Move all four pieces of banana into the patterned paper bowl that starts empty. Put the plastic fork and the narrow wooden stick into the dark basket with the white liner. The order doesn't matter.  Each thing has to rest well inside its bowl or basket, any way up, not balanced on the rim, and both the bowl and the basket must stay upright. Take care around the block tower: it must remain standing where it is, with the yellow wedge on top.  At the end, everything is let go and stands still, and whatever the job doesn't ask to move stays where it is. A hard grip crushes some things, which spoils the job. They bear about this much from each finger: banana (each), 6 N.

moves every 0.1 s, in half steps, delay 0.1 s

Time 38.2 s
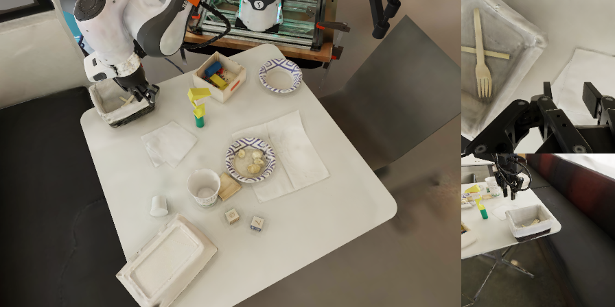C563 R438691387507599508590497457040e511571457

R552494442506498504500
R541496457506498504500
R545500457506498504500
R549502457506498504500
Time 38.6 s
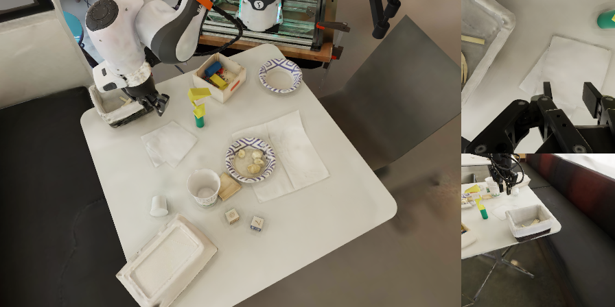C563 R446690378507600507591497459040e513572455

R560502450506498504500
R547502463506498504500
R553504464506498506500
R557506464504498506500
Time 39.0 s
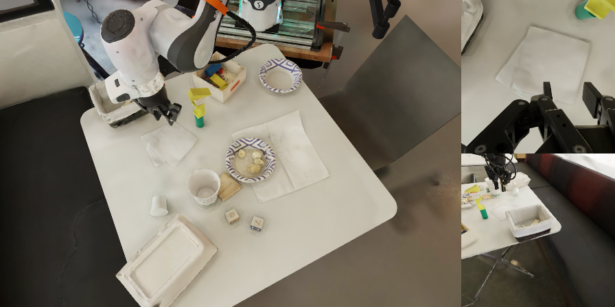C563 R454690371506600506592496461040e515573454

R565508459504498506500
R550506470504498506500
R552510470501498508500
R556514470501498508500
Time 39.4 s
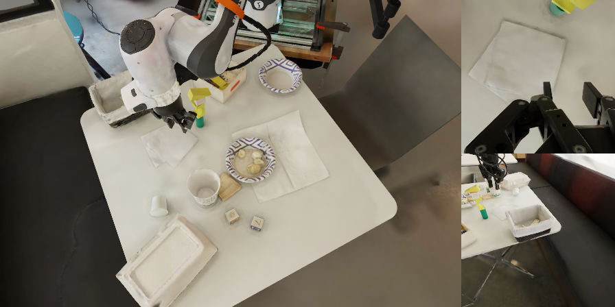C563 R464691365507600506593496463040e518573453

R569516467501498508500
R554514476501498508500
R558516478501498508500
R562518480501498508500
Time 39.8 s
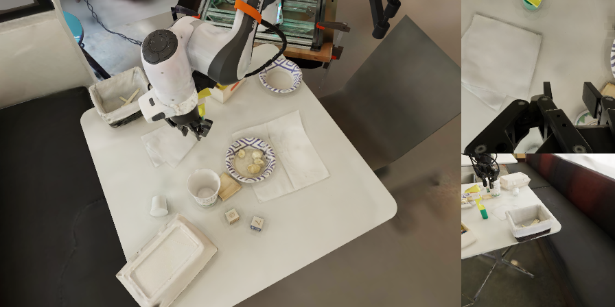C563 R475693359506600505594496465040e522574451

R572522479499498510500
R555518488499498510500
R561522492499498510500
R564522497501498508500
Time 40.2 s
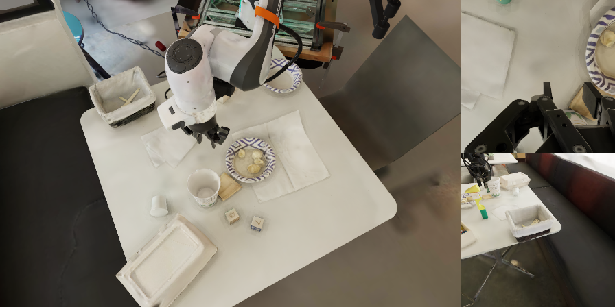C563 R484695355505600503594496467040e525575451

R577524496499498508500
R558520500501498508500
R562522499499498508500
R564524499499498508500
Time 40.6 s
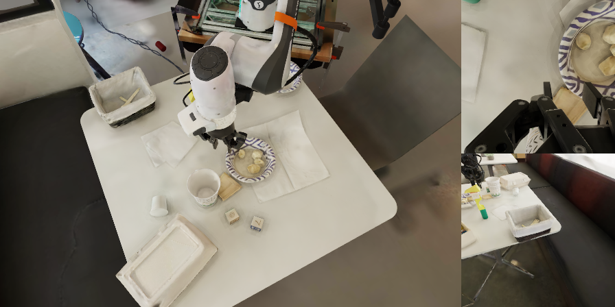C563 R495698353505600502595496468040e528575450

R570524497499498508500
R558522500499498508500
R552520502499498510500
R542518503499498510500
